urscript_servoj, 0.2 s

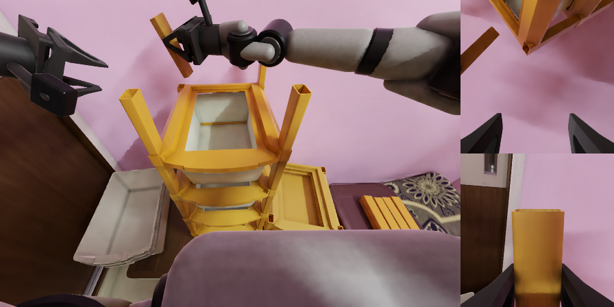R joints -79 25 -64 -97 72 0 -8, 533 199 631, 36 93 -4, 92 -34 18, 32. L joints -93 109 -76 -111 -22 -45 -11, 397 323 599, 74 -43 -53, -23 58 -78, 49. Torso joints 418. Base. Camera 64 59 721, 69 1 -72, 0 -100 -1
servoj([-1.3801, 0.4421, -1.1154, -1.6993, 1.2482, 0.0043, -0.1332]) # right
rq_move(164) # right
servoj([-1.6268, 1.8998, -1.3298, -1.9391, -0.3835, -0.7875, -0.1982]) # left
rq_move(117) # left
set_torso([0.418])
set_base([0.000, 0.000, 0.0000])

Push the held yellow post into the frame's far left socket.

rq_move(196) # right
servoj([-1.6433, 1.8481, -1.3022, -1.9453, -0.5030, -0.7576, -0.1321]) # left
rq_move(114) # left
set_base([0.000, 0.000, 0.0002])
